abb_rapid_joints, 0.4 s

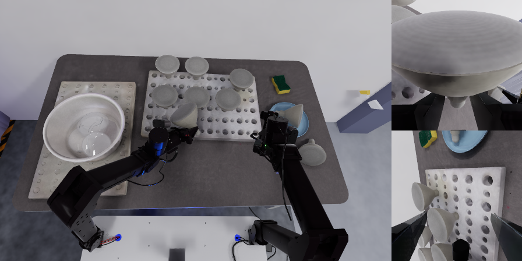R joints 1 75 57 -25 8 94, 384 -320 178, 71 -11 -69, -69 7 -72, 89. L joints -39 104 56 35 12 -44, 382 -53 163, 61 -76 -23, -43 -56 71, 33. Camera 2 -2 925, 44 -7 -90, -2 -100 7
T_ROB_R: MoveAbsJ [1.4,75.3,57.3,-24.6,7.6,94.4], vmax, fine, tool0;
T_ROB_R: g_MoveTo 88.6;
T_ROB_L: MoveAbsJ [-39.1,103.9,55.5,35.3,11.7,-43.6], vmax, fine, tool0;
T_ROB_L: g_MoveTo 33.0;

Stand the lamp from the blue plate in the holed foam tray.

T_ROB_R: MoveAbsJ [-8.8,82.0,67.8,-38.4,5.2,89.3], vmax, fine, tool0;
T_ROB_R: g_MoveTo 89.6;
T_ROB_L: MoveAbsJ [-40.0,108.8,62.7,27.6,11.7,-31.2], vmax, fine, tool0;
T_ROB_L: g_MoveTo 0.0;
